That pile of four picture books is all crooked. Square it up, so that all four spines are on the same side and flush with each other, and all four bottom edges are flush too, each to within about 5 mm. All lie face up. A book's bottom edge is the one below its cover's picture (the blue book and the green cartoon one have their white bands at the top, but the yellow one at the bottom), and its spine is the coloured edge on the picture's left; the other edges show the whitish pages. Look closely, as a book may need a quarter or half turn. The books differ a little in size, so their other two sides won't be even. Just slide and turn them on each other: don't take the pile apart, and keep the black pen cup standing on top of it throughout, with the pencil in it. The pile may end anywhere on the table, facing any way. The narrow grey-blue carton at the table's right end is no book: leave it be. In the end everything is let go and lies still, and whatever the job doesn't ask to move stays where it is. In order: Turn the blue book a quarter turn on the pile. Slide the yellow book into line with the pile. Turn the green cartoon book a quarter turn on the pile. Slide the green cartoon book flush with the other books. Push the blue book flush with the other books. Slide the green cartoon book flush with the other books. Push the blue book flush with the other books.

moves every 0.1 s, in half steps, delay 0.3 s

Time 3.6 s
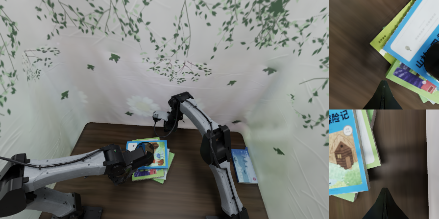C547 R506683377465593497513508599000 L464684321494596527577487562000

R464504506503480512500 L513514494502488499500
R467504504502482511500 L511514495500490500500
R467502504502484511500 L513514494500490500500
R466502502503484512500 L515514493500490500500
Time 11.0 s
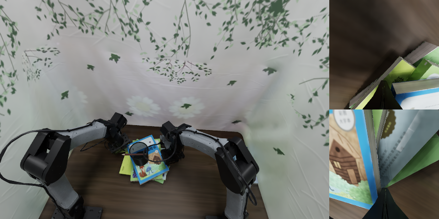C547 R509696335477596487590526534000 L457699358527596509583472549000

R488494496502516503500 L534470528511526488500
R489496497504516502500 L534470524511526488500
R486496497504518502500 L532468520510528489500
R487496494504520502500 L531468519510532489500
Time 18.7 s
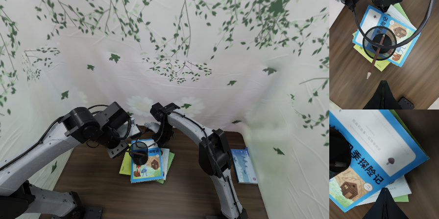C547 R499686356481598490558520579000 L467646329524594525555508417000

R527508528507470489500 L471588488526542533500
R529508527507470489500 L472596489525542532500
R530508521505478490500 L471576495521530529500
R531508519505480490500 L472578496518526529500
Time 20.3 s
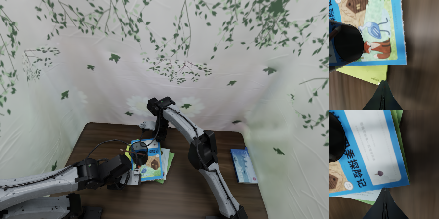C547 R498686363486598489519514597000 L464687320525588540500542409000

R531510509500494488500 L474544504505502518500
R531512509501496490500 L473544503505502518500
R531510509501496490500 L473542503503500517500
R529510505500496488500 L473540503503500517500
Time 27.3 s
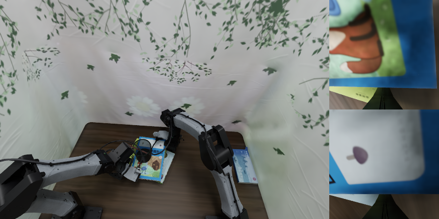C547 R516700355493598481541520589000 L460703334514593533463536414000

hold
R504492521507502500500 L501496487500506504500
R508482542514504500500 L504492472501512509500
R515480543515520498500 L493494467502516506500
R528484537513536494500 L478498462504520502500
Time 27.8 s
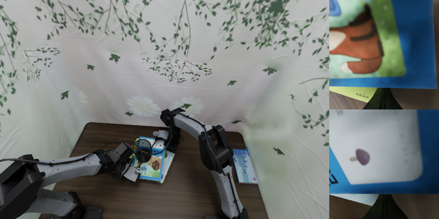C547 R515700355492598481541521589000 L460703334514593533463536414000

R533486522511548491500 L463508467502522503500
R535482514511556491500 L454524465497524507500
R538478504510560489500 L457528473497526507500
R536480501511562491500 L462524477495528503500
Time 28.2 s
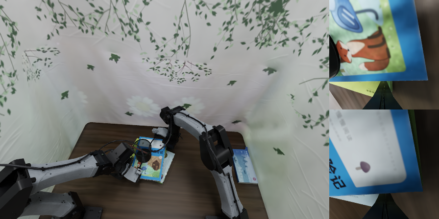C547 R512697358488598484546520586000 L462698334519591537459542419000

R534480502511564491500 L468520480495530503500
R533480500509564492500 L471520480497532502500
R534480502509564492500 L477520482497532502500
R534482502510564494500 L480518479497534502500
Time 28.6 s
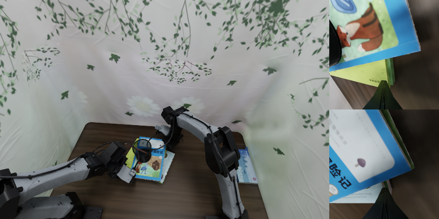C547 R513694357484598490567518572000 L458696335524588540453547425000

R532482501510564494500 L484518479497534502500
R532482501510564494500 L488516481500532500500
R533484503508562495500 L494514483502532499500
R536486505508564495500 L497516481500532500500
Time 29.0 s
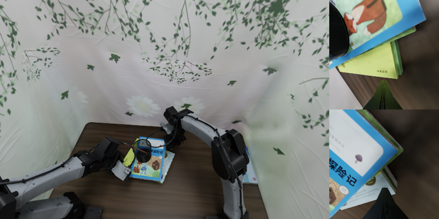C547 R513690355480598497584519551000 L455694339530586541446551433000

R539488506510564496500 L500520477500532500500
R539488506510564496500 L505520478499530498500
R540488503508562497500 L508522476501530497500
R539490506508560497500 L511526472499528498500
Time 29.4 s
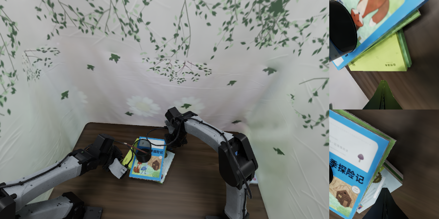C547 R513687354476597504594522527000 L455691342536583543440556443000

R539494509507550493500 L506532468496522500500
R538500512508536490500 L500538462490516504500
R536506515509524487500 L494542461488510503500
R537508517509516485500 L492544460486508504500
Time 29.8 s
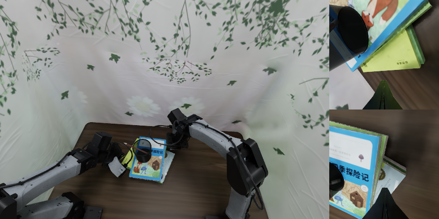C547 R513684352472595510596528503000 L457688344543578545436562455000

R537508517509514485500 L492544460486506504500
R538508519511512484500 L490544461486506504500
R534506516510510486500 L492534469488504503500
R527502516510508489500 L497518481491504501500
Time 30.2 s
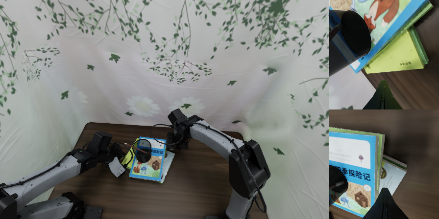C547 R514683352472595511596529495000 L458688344545577544434562458000

R519500512506504491500 L497510488
R513502509503502493500 L497506492
R508502505 L497504495
R504502502
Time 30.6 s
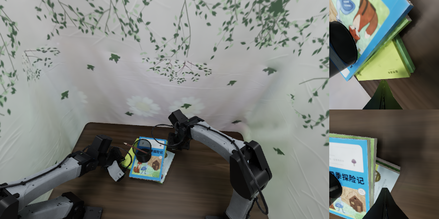C547 R516684353476596515597525492000 L457692340545580540433560457000

hold
hold
hold
R492518510 L507510493495500503500
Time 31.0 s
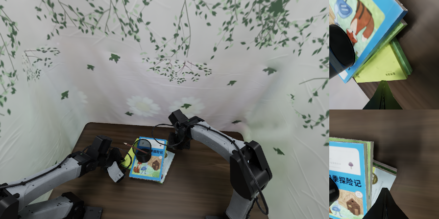C547 R517684354479596517597523492000 L457693340545581538432559456000

R483534518 L514520484490500506500
R477550527 L519530478485498510500
R474564526 L521532477483496511500
R472564527 L522530482483494511500
R469560529 L522526486484494512500
R473540521 L517512497491492508500
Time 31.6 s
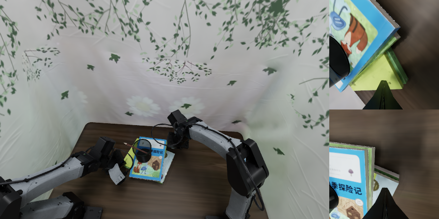C547 R516688357478596517597523492000 L459696336544584532429554455000

R479520516 L515494512499492503500
R483504511 L513484520504492500500
R483502511 L513482520506494498500
R485504510 L513484520507496500500
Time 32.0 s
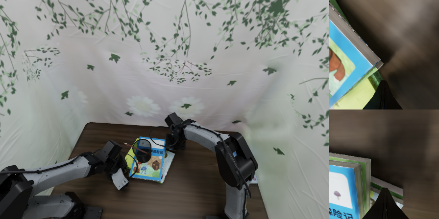C547 R514696359480597515597522491000 L460703331539589523426545449000

R485504510 L513484520507498500500
R488504507 L511488517
R491506501 L505492511
R493504500 L507488507505498497500
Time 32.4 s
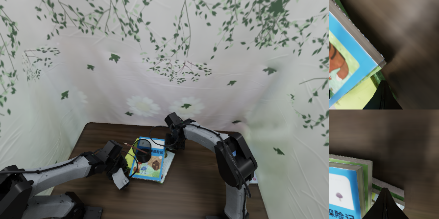C547 R513696360479596516597523491000 L461702332538589524427545448000

R493502500 L510480505507500493500
R490500506 L518480498507500493500
R486500511 L522482493506500494500
R480500513500488500500 L526488488509500499500
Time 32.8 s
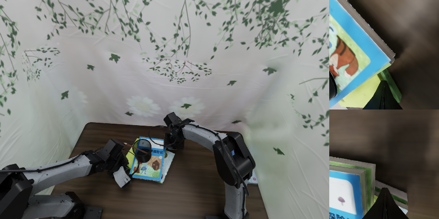C547 R512697361479596516597523491000 L462701333538589526428546448000

R478500509500476500500 L526490486511500503500
R475500506501464502500 L529498482510500505500
R471498506504454502500 L529508479508502509500
R466498502503450505500 L527512476506502510500
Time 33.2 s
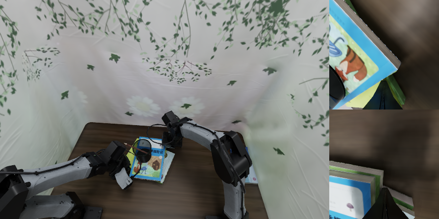C547 R510697363479596517597523493000 L464699331537588529427547451000

R462498500503446508500 L526514474505502511500
R458498498503444508500 L526514470505502511500
R456498497501444509500 L529514467505504511500
R454498494499444510500 L533514465503504512500
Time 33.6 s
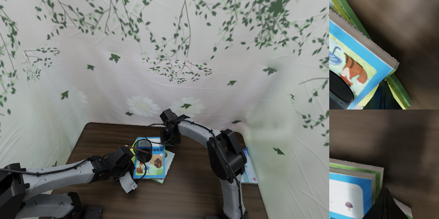C547 R508697367479596517597520510000 L468699330532588537424546455000

R452498492499442510500 L532514468503504512500
R451498490499442510500 L534514467502504511500
R450498489500442512500 L534516467501502513500
R450500484499444513500 L534514467496490509500
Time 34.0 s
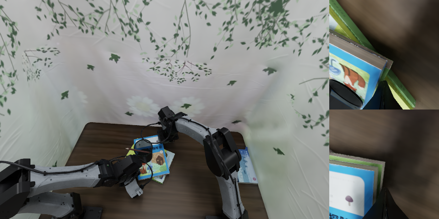C547 R504697370475596515593519533000 L473698326526587543420544459000

R451500481499444513500 L535514469493480504500
R449500480499442513500 L537514472492470498500
R448500478500442512500 L537514477491466496500
R447500476500442512500 L536514482492462495500
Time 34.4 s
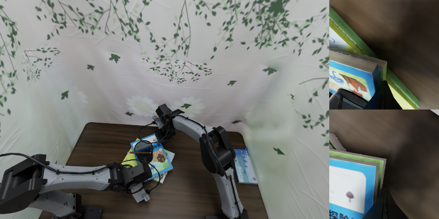C547 R499696372471595511582519554000 L479698323518586547417539460000

R446500475499442513500 L535514485492460495500
R448502474499444513500 L536514487491460494500
R448504474499444513500 L539514490493460493500
R460502473497458511500 L526514493494470494500
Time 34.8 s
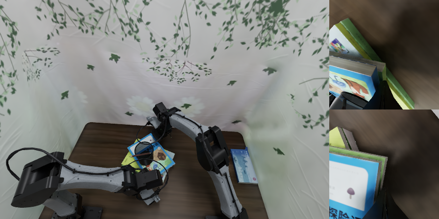C547 R494696372467594507567518572000 L484698320509587549424538447000

R463504471497460511500 L525514494494474494500
R465502470496462509500 L521514496493476497500
R465504470495462510500 L521514496493476497500
R469504470494470509500 L517514497495482496500
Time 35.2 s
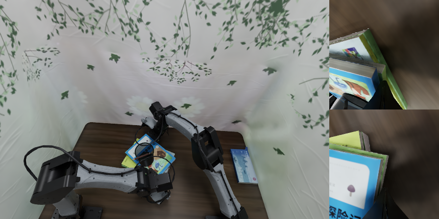C547 R489696373465593502550517585000 L490698320502587549435538434000

R469504470492472510500 L515514498496482498500
R470504467492470510500 L515516498494482499500
R467504466492468510500 L519516500494480499500
R467506466492468510500 L519514500496482498500
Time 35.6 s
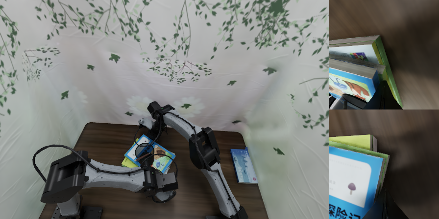C547 R487696372464593500539515591000 L493698319498588548443538427000

R471504469492474510500 L512516500497486499500
R476506470492482510500 L504516500497492499500
R481504470489486509500 L502516499
R484504470488488507500 L500516500
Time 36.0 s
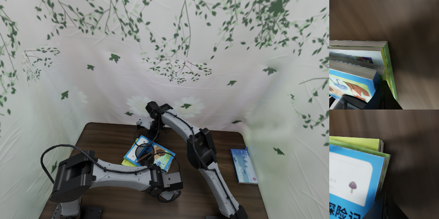C547 R484697372463593497529515595000 L495698319495588546450538422000

R483504468488490507500 L500516500
R482504471489490509500 L500516500
R485504472488492507500 L500516500
R487506472490494506500 L499516498
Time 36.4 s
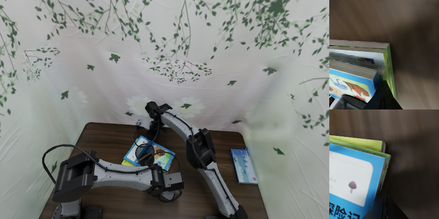C547 R484697372463593496526515596000 L496698319494588546452538421000

R490506480493496504500 L499516498
R497508483493498500500 L497516499
R500504488 L496516500
R500504493 L496516500
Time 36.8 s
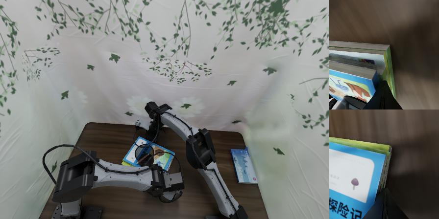C547 R482696370460591493522518596000 L496698319495589546452538421000

R501504494 L496514500
R501504494 L496514500
R501504494 L496514500
R501504497 L494514502
R502504499 L494514502
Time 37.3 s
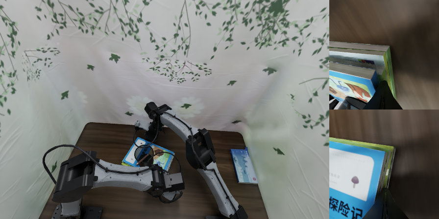C547 R481696369459591491522519596000 L497698319495589546452538421000

R502504499 L494516502
R502504499 L494516502
L494516502
L494514502
L494516502
R513498520503504501500 L493504500
R524492539508508502500 L492494498
R530476533513500501500 L493484488498504504500
R538460523516490499500 L495474477499508503500
R539444518522482501500 L492446472497498495500
R543432513526478500500 L492420469493486485500
R537430517527482502500 L498416478493482478500
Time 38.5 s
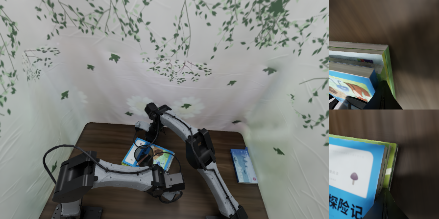C547 R482697368460591489520520596000 L496698318494589546451537421000

R536420515533482503500 L495408477492474469500
R538412512535478504500 L480410472489468471500
R541408505537476503500 L465410470485462469500
R539408506540474503500 L460410471485460465500
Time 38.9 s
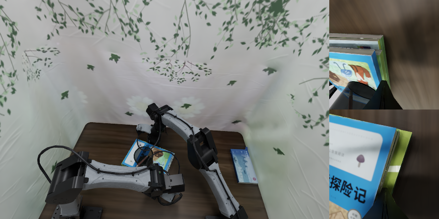C547 R486697364463592486510519598000 L494690315493590543456536418000

R541416505540474503500 L446416475483458466500
R542422507542474502500 L438424480483458468500
R537434522539482502500 L450450489486468478500
R540438522539484502500 L440462498486468481500
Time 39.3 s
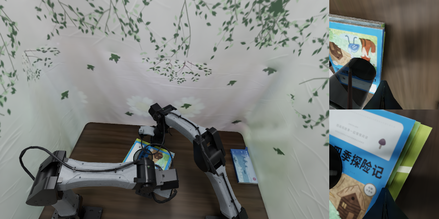C547 R490691358464592485496514599000 L489678310497593536475534409000

R542440518539484499500 L425470500485466484500
R541442519537486498500 L425476500487472487500
R538440523539486502500 L423478506487472487500
R541444519540484501500 L416486513484472489500
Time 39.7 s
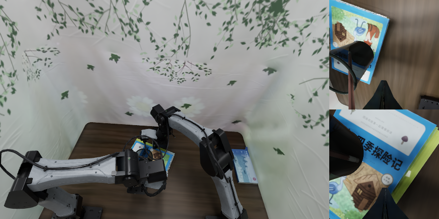C547 R494688352465593487483508598000 L482669309504595530496530405000

R542448518537486498500 L420492512483474492500
R542448518537486498500 L422492518484476489500
R544452517538484500500 L421498524482476490500
R542456518538486500500 L424502522483480492500
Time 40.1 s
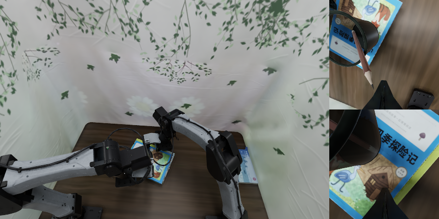C547 R498686348466593489473502596000 L471664313507596526515524404000

R542456518538486500500 L431506525483484492500
R545460514537484498500 L435510532480484491500
R544462517537486498500 L441512530481488493500
R544464517537486498500 L450516534480488491500
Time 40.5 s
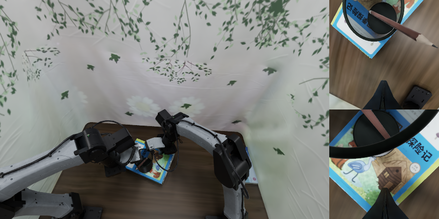C547 R502685343467594491463496593000 L461662320510597521535517408000

R545466514537484498500 L456522539479488489500
R543468516534486498500 L464522537480488491500
R545472514537484498500 L477520545483488487500
R546476513537484498500 L486518556483484485500
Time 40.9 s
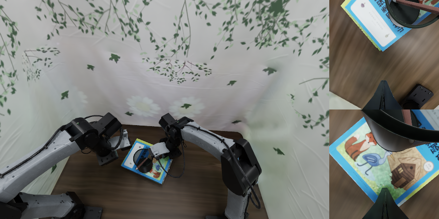C547 R507685338468595492454492588000 L451663329511598515550508414000

R543474516536486497500 L492512555489486486500
R543478516536484497500 L499518555489484486500
R547484511537484498500 L502522560488478484500
R545484514534486498500 L504520552489480486500
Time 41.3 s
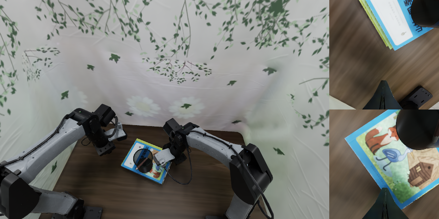C547 R512687333470595494444487582000 L445669339512599505562496421000

R545486514536484497500 L507528545487476487500
R546492513537482495500 L514532548486470485500
R543490516533488496500 L511526540488474489500
R541494517533486496500 L512536530484472489500
